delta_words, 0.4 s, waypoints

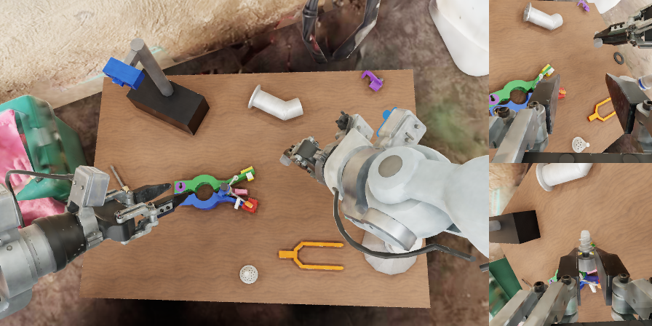R -4 737 210, -44 82 37, 68 57 -46, 16. L -176 646 134, 67 58 46, 74 -51 -43, 42. Camera 967, -11 96 26, 99 11 0

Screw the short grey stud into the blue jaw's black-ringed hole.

R left 80 up 38 near 32 tipnear 7 cw 20 tipleft 19 close 16 L right 0 tipaway 0 open 1
